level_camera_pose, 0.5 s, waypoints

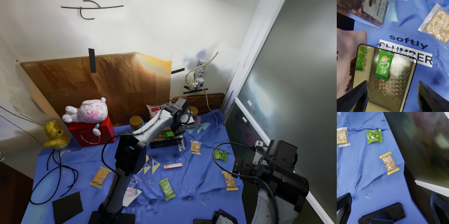R 324 559 215, 24 88 42, 92 -7 -38, 98. L 78 716 524, 20 93 32, 40 22 -89, 64. Camera 864, 3 74 67, 100 -3 0
R581640304524588542592493462098 L520679381520593532540522411064

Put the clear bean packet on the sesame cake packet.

L544690364510592537594503467083
